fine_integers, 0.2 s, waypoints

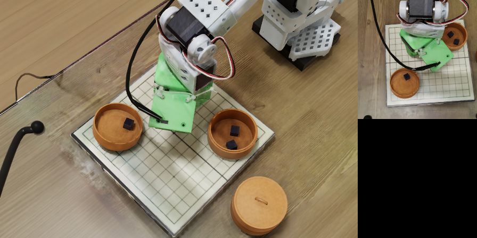R 205 -15 36, 1 0 -100, -61 79 -1, 23. Camera 396 202 567, -30 -34 -89, -75 66 0
20541,-1503,3597,-10067,29653,-119,2314

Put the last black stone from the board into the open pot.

20364,-1387,3081,-10066,29649,-121,2064
